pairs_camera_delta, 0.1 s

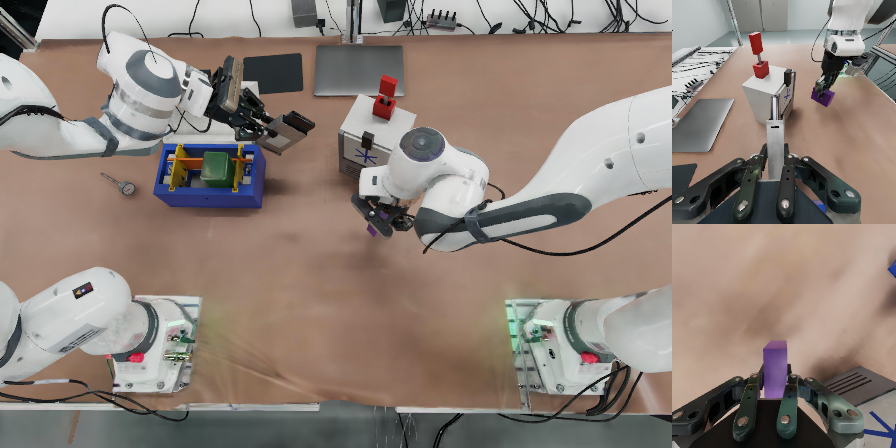R 128 -15 870, -3 32 95, -65 -73 23, 31. L -159 -235 821, 74 21 64, 0 95 -31, 25. Camera 933, -2 -31 -95

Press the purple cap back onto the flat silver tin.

R: position x=-21 y=-21 z=-24 rotation rx=-0.9 ry=-1.8 rz=+5.8 grip=-31 | L: position x=+0 y=+0 z=+0 grip=-25
